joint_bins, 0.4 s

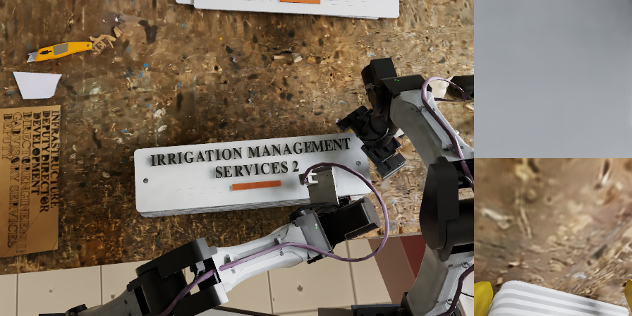R joints 7 120 85 -64 -5 64, 347 -253 18, -16 6 -99, -83 -55 10, 94. L joints -70 133 97 -23 -18 -78, 238 -188 13, 45 -34 -82, 12 -89 44, 0. Camera 55 23 1060, 27 -1 -96, -3 -100 0

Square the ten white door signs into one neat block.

126 139 160 135 127 132 255 112 114 126 122 130 119 1
